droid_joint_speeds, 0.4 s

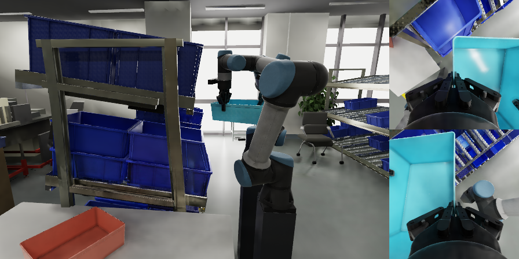R joints -107 -128 107 -65 -113 109, 17 -107 572, 35 -16 -92, -56 -82 -7, 3. L joints -248 -112 101 -86 -94 -34, 238 19 565, -2 -14 -99, -56 -82 13, 3. Camera 304 1259 718, 8 -97 -22, -100 -8 0

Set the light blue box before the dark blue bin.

[-0.07, -0.10, 0.00, 0.07, 0.00, -0.07, 1.00, -0.05, 0.08, -0.07, -0.01, 0.01, -0.05, 1.00]
